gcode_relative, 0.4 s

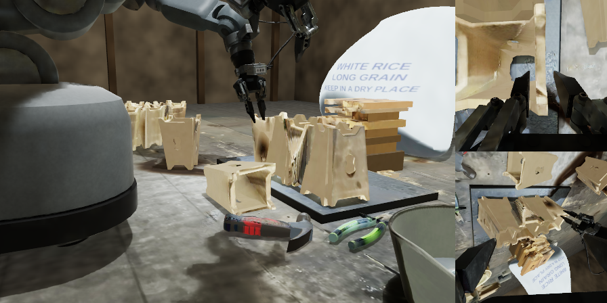R 259 -273 340, 36 62 -69, -36 78 51, 99. L 421 76 172, 8 -40 -91, -100 -3 -7, 27. Camera -80 -835 298, 40 89 -21, 91 -41 0

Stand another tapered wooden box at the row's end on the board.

T1 G91 G1 X0.0 Y0.0 Z0.0 A0.0 B0.0 C0.0 S99.3
T2 G91 G1 X-35.1 Y-3.8 Z33.3 A-2.2 B0.8 C0.0 S79.9
